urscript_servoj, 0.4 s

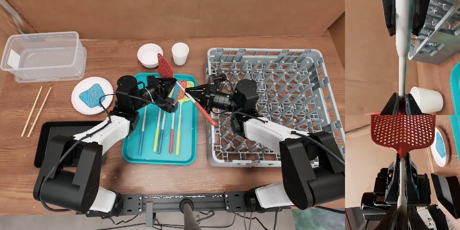R joints 12 98 40 48 -57 97, 362 -25 202, 34 94 -9, -28 1 -96, 8. L joints -16 99 45 40 38 87, 411 27 189, 56 -81 -19, -30 2 -95, 8. Camera 70 35 793, 33 0 -94, -2 -100 -1
servoj([0.2141, 1.7096, 0.6912, 0.8334, -0.9995, 1.6850]) # right
rq_move(232) # right
servoj([-0.2761, 1.7354, 0.7823, 0.6918, 0.6713, 1.5255]) # left
rq_move(232) # left

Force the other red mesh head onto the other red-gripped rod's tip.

servoj([0.2068, 1.6567, 0.6640, 0.8119, -0.9714, 1.6874]) # right
rq_move(255) # right
servoj([-0.2601, 1.7759, 0.8290, 0.7068, 0.7929, 1.5348]) # left
rq_move(255) # left
